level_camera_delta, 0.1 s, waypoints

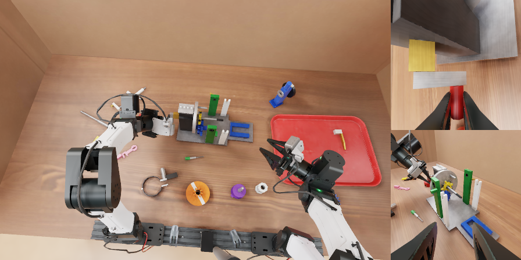R 245 687 242, -73 17 66, 67 1 74, 40. L -109 803 385, 55 71 43, -9 57 -82, 14. Camera 868, 1 92 40, 100 -2 0

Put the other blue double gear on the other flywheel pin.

R500500500500500500501 L505493530505500499496
